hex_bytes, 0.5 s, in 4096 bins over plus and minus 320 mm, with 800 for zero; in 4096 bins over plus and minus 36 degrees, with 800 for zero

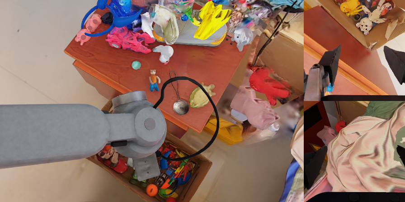R 555 535 -48, -7 59 81, 100 -2 10, 92. L -35 717 111, -3 99 15, -97 1 -23, 60. Camera 1254, 0 96 27, 100 0 0

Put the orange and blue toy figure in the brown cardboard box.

8008008008008008000005766987A88497C3A665F0
